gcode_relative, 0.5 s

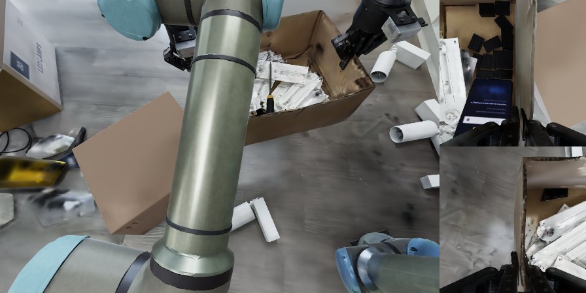R 509 -261 425, -1 0 -100, 11 99 0, 5. L 619 106 429, 0 0 -100, 11 99 0, 5. Camera 215 137 862, 39 -5 -92, -31 -95 -8

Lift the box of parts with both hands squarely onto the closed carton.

T1 G91 G1 X3.5 Y25.9 Z-4.3 A-0.1 B-0.1 C1.5 S0.4
T2 G91 G1 X-6.0 Y28.9 Z-3.8 A0.0 B-0.2 C1.3 S0.0
